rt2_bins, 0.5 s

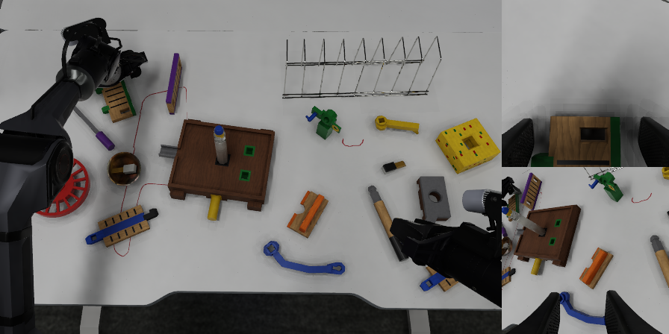R 197 -224 214, 62 48 -62, 10 -83 -55, 33. L 581 304 18, 45 20 -87, 41 -91 0, 75. Camera -7 -10 853, 42 1 -91, 2 -100 -1

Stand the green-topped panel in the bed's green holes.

0 142 116 142 90 121 146 170 128 128 128 127 129 128 207
